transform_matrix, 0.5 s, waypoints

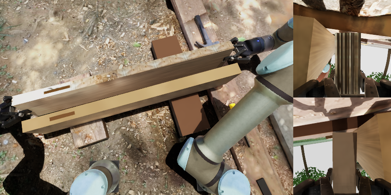R 539 -311 162, -26 96 0, -95 -26 15, 44. L 309 556 161, 26 -97 0, 95 26 -15, 44. Camera 168 47 858, 24 0 -97, -1 -100 0
right matrix: -0.146 -0.954 -0.263 0.539 -0.042 -0.260 0.965 -0.311 -0.988 0.152 -0.002 0.162; gripper: 0.044
left matrix: -0.145 0.955 0.259 0.309 -0.041 0.256 -0.966 0.556 -0.989 -0.150 0.002 0.161; gripper: 0.044

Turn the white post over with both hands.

right matrix: -0.707 -0.655 -0.266 0.557 -0.190 -0.186 0.964 -0.305 -0.681 0.732 0.007 0.159; gripper: 0.004
left matrix: -0.706 0.657 0.266 0.322 -0.200 0.176 -0.964 0.560 -0.680 -0.733 0.007 0.159; gripper: 0.004
